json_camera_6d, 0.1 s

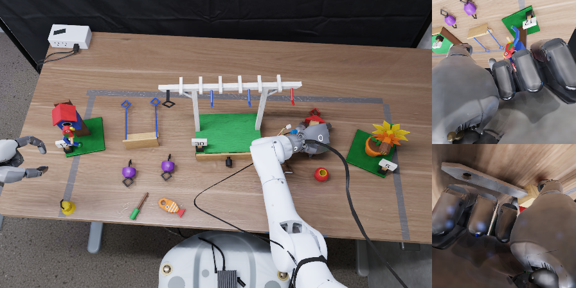R 326 -56 1270, 10 -15 98, -98 -18 8, 41, tips -49 -140 237, -46 -188 236, -20 -146 137, 1 -146 132, 19 -154 122. L -426 41 930, 51 25 82, -31 -84 45, 37, tips -37 146 233, -35 192 234, -8 146 136, 12 148 131, 31 153 121. Camera 1133, 0 -43 -90
{"right": {"position": [0.326, -0.056, 1.270], "rotation": [-0.163, 0.973, 0.164, -0.981, -0.177, 0.077], "gripper": 0.041, "thumb": [-0.049, -0.140, 0.237], "index": [-0.046, -0.188, 0.236], "middle": [-0.020, -0.146, 0.137], "ring": [0.001, -0.146, 0.132], "little": [0.019, -0.154, 0.122]}, "left": {"position": [-0.426, 0.041, 0.930], "rotation": [-0.801, 0.484, 0.353, -0.306, -0.837, 0.453], "gripper": 0.037, "thumb": [-0.037, 0.146, 0.233], "index": [-0.035, 0.192, 0.234], "middle": [-0.008, 0.146, 0.136], "ring": [0.012, 0.148, 0.131], "little": [0.031, 0.153, 0.121]}}

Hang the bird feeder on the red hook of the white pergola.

{"right": {"position": [0.326, -0.056, 1.270], "rotation": [-0.163, 0.973, 0.165, -0.981, -0.178, 0.077], "gripper": 0.000, "thumb": [-0.045, -0.149, 0.234], "index": [-0.043, -0.182, 0.235], "middle": [-0.020, -0.146, 0.137], "ring": [0.001, -0.146, 0.132], "little": [0.019, -0.154, 0.122]}, "left": {"position": [-0.426, 0.041, 0.930], "rotation": [-0.800, 0.485, 0.353, -0.307, -0.837, 0.453], "gripper": 0.039, "thumb": [-0.036, 0.147, 0.233], "index": [-0.035, 0.192, 0.234], "middle": [-0.008, 0.146, 0.136], "ring": [0.012, 0.148, 0.131], "little": [0.031, 0.153, 0.121]}}
